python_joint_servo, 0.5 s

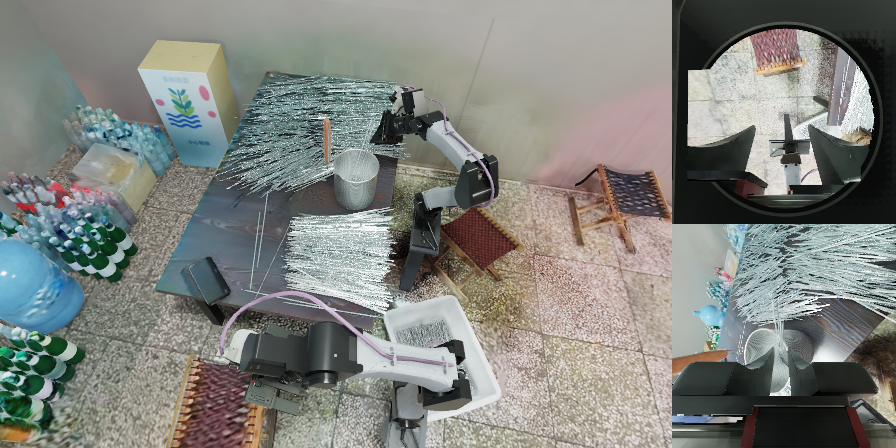R joints -55 53 48 -34 -22 27, 219 -477 698, 73 -36 -58, -68 -46 -57, 20. L joints 10 86 111 -87 6 9, 281 348 805, 49 -2 -87, -1 -100 2, 87. Camera 148 500 1594, 12 -56 -82, -98 -21 0
right.servo_j([-0.953, 0.922, 0.836, -0.598, -0.392, 0.473])
right.gripper.move(0.020)
left.servo_j([0.177, 1.500, 1.937, -1.510, 0.105, 0.153])
left.gripper.move(0.087)

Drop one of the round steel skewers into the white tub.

right.servo_j([-0.954, 0.931, 0.835, -0.592, -0.400, 0.478])
right.gripper.move(0.021)
